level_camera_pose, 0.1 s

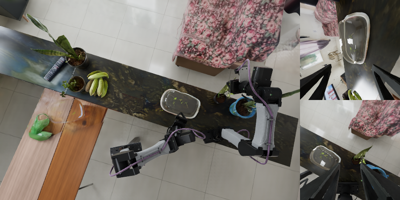R 445 830 219, -11 90 43, 98 4 17, 45. L 178 989 32, 23 70 68, -24 71 -66, 89. Camera 1134, 0 99 15, 100 0 0
R611708305489590543598504517045 L544747258523570568476571434089

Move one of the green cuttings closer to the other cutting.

L544746259522569569476572435090
